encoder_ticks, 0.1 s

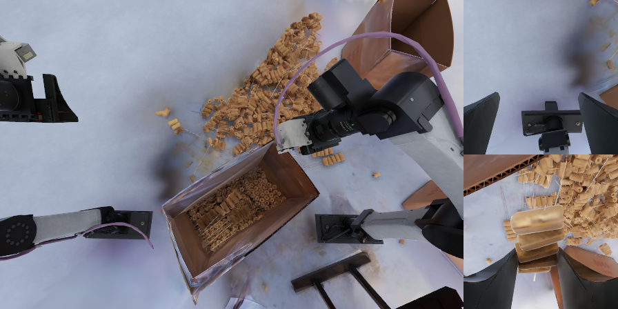R joints 43 96 107 -86 -3 -64, 253 -208 353, 15 22 -96, 94 28 20, 41. L joints 11 85 109 -87 6 11, 272 457 412, 46 -2 -89, -3 -100 1, 87. Camera 53 6 830, 28 1 -96, 2 -100 -1
2538,3145,3260,1075,2008,1319,41,2175,3019,3291,1053,2116,2174,87

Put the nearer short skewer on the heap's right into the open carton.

2610,3147,3316,1058,2023,1381,36,2175,3019,3291,1053,2116,2174,87
